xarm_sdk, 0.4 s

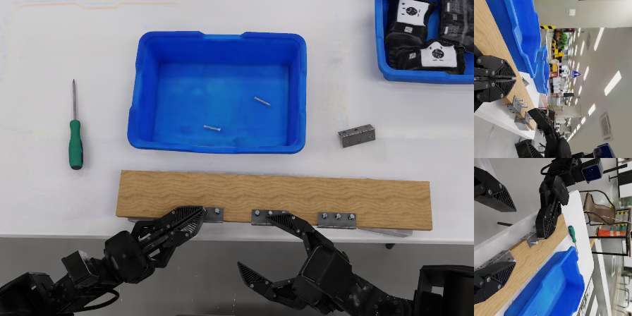R 244 21 98, 44 75 -50, 86 -51 0, 80. L 291 119 78, 56 -83 3, -83 -56 0, 3. Camera 152 5 854, 29 6 -95, 4 -100 -5
right.set_servo_cartesian([244.4, 21.3, 97.6, 179.7, -60.2, 59.6])
right.set_gripper_position(650)
left.set_servo_cartesian([290.8, 118.6, 77.8, -2.1, -88.1, 126.3])
left.set_gripper_position(26)

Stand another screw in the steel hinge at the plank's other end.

right.set_servo_cartesian([244.2, 21.4, 97.5, 179.8, -60.2, 59.5])
left.set_servo_cartesian([290.9, 118.9, 77.4, -1.3, -88.0, 125.5])
left.set_gripper_position(112)
